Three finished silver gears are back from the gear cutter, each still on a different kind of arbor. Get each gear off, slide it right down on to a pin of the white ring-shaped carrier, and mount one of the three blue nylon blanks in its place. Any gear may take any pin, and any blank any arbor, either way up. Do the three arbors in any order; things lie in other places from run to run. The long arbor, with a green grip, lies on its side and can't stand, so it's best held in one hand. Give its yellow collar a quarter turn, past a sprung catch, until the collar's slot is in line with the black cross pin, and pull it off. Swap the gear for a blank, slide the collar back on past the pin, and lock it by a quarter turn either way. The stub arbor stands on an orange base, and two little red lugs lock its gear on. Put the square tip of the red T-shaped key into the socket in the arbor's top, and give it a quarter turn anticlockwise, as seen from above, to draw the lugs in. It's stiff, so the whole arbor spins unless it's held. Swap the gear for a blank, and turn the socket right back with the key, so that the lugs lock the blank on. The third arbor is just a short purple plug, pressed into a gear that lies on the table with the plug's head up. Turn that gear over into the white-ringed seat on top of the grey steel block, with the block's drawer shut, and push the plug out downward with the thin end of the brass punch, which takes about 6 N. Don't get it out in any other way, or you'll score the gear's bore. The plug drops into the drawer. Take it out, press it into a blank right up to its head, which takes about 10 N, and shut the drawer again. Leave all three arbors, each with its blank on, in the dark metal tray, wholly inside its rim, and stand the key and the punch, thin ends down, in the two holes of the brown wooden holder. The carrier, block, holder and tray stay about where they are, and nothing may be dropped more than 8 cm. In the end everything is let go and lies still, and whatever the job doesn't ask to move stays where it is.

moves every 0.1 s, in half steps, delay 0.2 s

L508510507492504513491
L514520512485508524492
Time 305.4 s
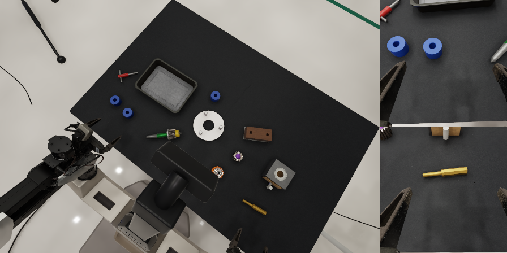C577 R552682193553548570580500440097 L420680290554548569577506436097

L520536537470506540479
L523544558461504551483
L529564576446512552477
L532582591438518551485
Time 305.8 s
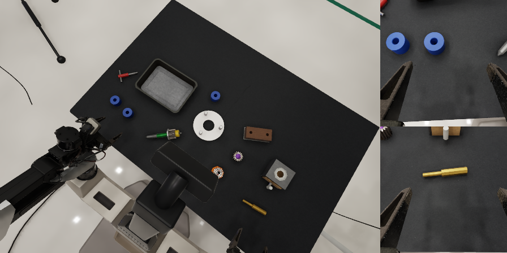C577 R552682193553548570580500440097 L422683294547562563573512433078

L516596595438512544492
L511610589436516535500
L501604572445514526500
L495594554456512518500
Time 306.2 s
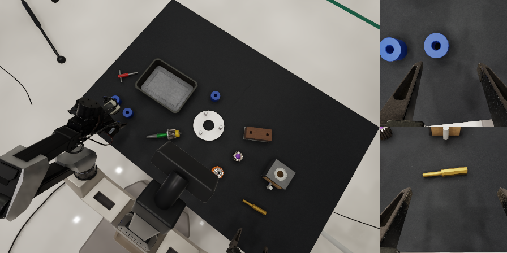C577 R552682193553548570580500440097 L427691305535584542564512424060

L494564529470504510500
L495532506485500504500
L500508497
hold
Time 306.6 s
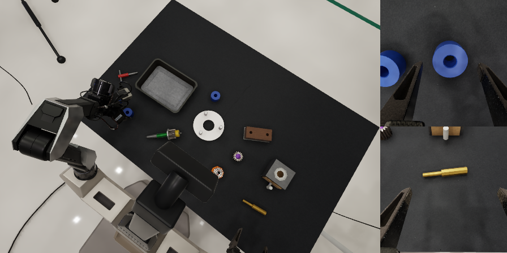C577 R552682193553548570580500440097 L427704313527594520559500419060

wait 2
L501518492498502501500
L499538486
L499546488
L498544497498500501500
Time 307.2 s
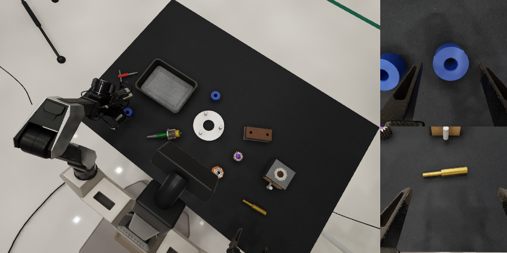C577 R552682193553548570580500440097 L427705314528594521558501418060

L501530504
L499520498498498501500
L500508500500498500492
L499504498500500500492
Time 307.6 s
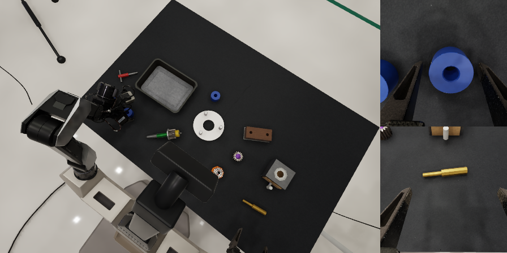C577 R552682193553548570580500440097 L427712314528594521557501418060

L499502498498500501460
L499502498498500501460
L499502498500500500460
L498502497498500501460
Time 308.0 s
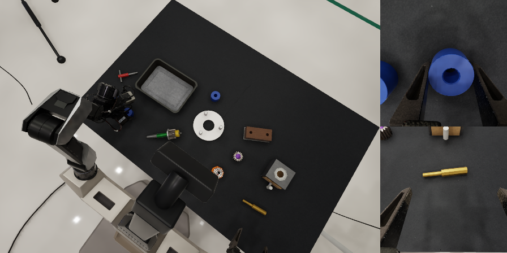C577 R552682193553548570580500440097 L427712314528593522558501418042

L499502498498500501460
L501494502500500500490
L501488504503500500490
L500474503
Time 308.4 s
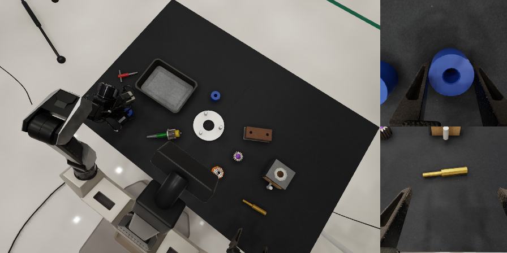C577 R552682193553548570580500440097 L427712314528593521558501418043

L499462498500500500490
L502468506
L506480511506500498490
L505490506
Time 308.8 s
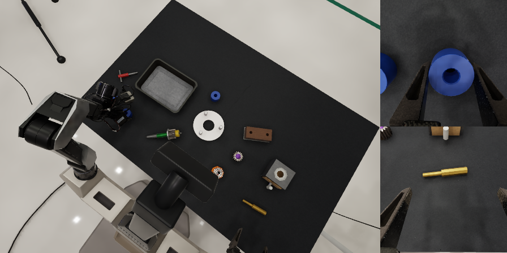C577 R552682193553548570580500440097 L427709313527595519558500419043

L504492505
L504494505
L504494505
L502496503
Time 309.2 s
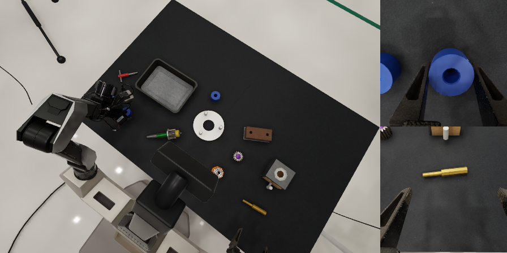C577 R552682193553548570580500440097 L427708313527594520558501419043

L501496502
hold
hold
hold
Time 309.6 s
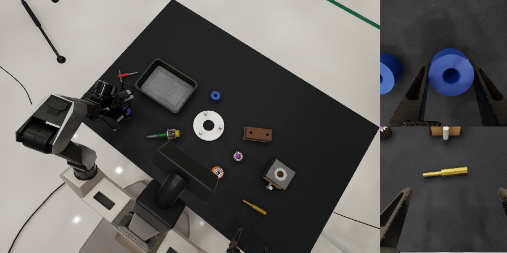C577 R552682193553548570580500440097 L427708314527594521558501419043

hold
L523490488500504497490
L544478475501510494490
L577458453502516493490
L595446440502514493490
L613444421500518493490
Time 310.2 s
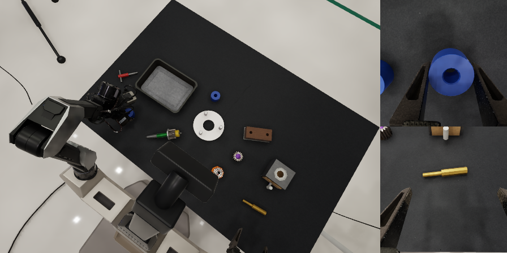C577 R552682193553548570580500440097 L432705311528594520556501417043

L615452413496516495490
L614468405495518496490
L613482401494518499490
L604502405494516505490
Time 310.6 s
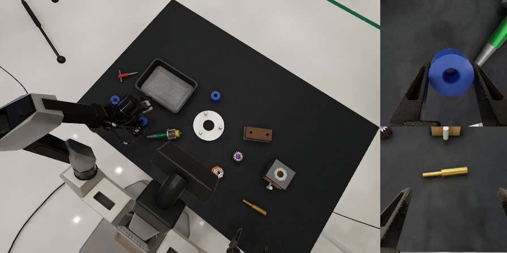C577 R552682193553548570580500440097 L452696297532593520552500414043

L599512412498514507490
L600526416500512507490
L605534413500512507490
L605550413500510507490
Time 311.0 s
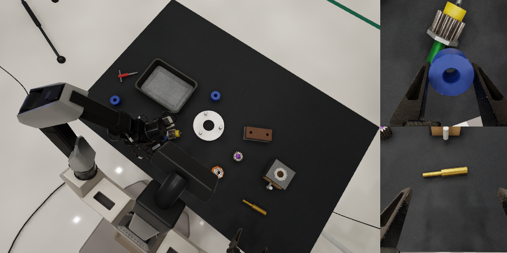C577 R552682193553548570580500440097 L472693282534593516546498411043

L606562411500510507490
L589570422500510507490
L574568432502510506490
L543560458502508506490
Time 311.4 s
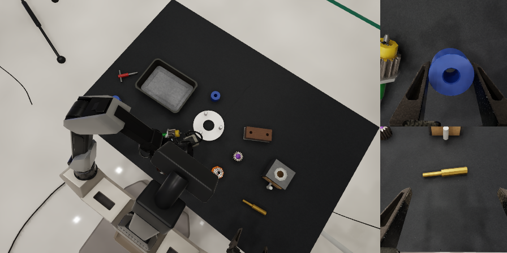C577 R552682193553548570580500440097 L492700267534593514542499409043

L525548474501504504490
L506544488
L504538495
L499528498
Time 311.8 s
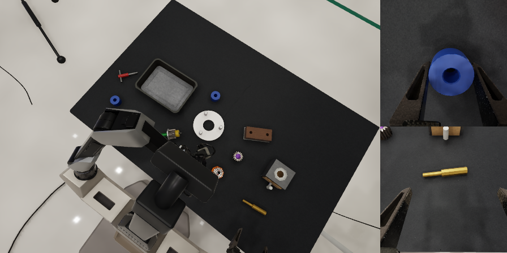C577 R552682193553548570580500440097 L500709259532594514539500408043

L495516496
L495510496
L496506498
L496506498
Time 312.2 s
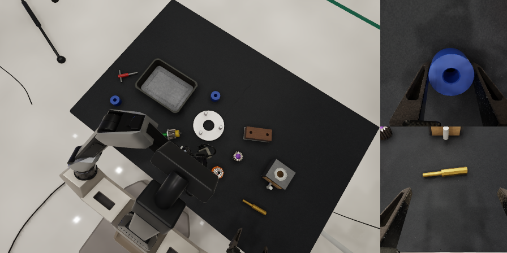C577 R552682193553548570580500440097 L501712260533593514540500408043

L496506498
L499504498
hold
hold
hold
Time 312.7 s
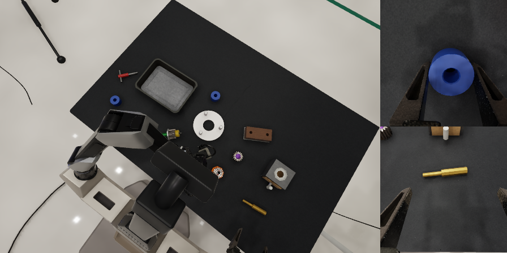C577 R552682193553548570580500440097 L501712259532594514539500408043

L500502500500502500514
L499502498500502500513
L500502500499500498512
hold
hold
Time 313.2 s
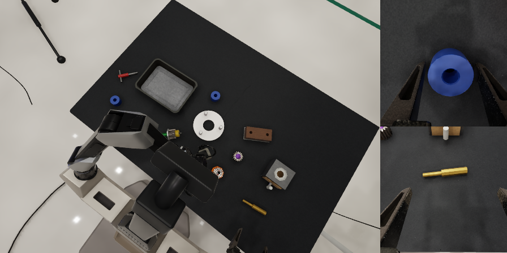C577 R552682193553548570580500440097 L501712259532594513538500408053

hold
hold
hold
hold
L504474499500498497500
